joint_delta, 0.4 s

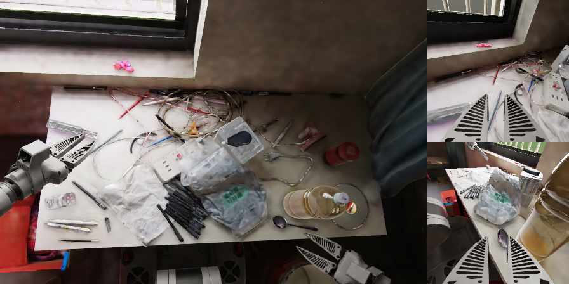R joints -141 -52 42 -103 28 33 40, 201 -353 104, 50 61 -61, 83 -54 14, 39. L joints 72 63 -8 -102 -51 26 -31, 528 313 119, 63 -51 -58, -54 -83 14, 33. Camera 300 69 1020, 24 -15 -96, -4 -99 15

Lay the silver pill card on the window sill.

R500500500500500500500501 L567535467555542418383500
